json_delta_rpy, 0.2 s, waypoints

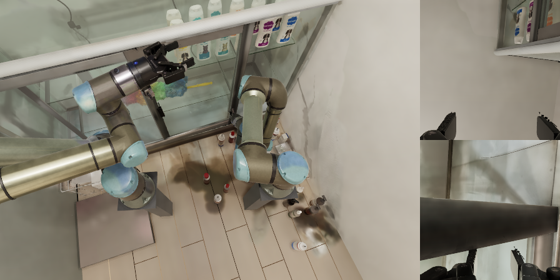R 583 -198 321, 74 17 -65, -61 -22 -76, 39. L 296 43 1169, 50 -86 0, 86 50 -9, 87. Camera -210 6 1642, 41 -3 -91, -7 -100 0

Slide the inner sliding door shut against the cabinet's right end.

{"right": {"position": {"x": 5.9, "y": -16.4, "z": 3.4}, "rotation": {"roll": -0.5, "pitch": -0.5, "yaw": 0.0}}, "left": {"position": {"x": 0.1, "y": 0.1, "z": 0.0}}}
